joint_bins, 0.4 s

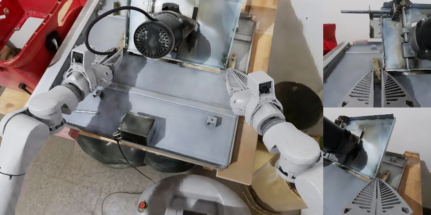R joints -56 -20 -16 -123 36 -62 -12, 672 -49 180, 84 36 -41, 40 -92 0, 0. L joints 61 45 -1 -110 -52 49 5, 711 320 181, 89 -17 -43, -19 -98 0, 18. Camera 230 29 827, 42 15 -90, 17 -98 -9

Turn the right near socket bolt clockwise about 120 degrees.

127 143 123 126 134 124 93 0 128 128 128 128 128 128 128 36
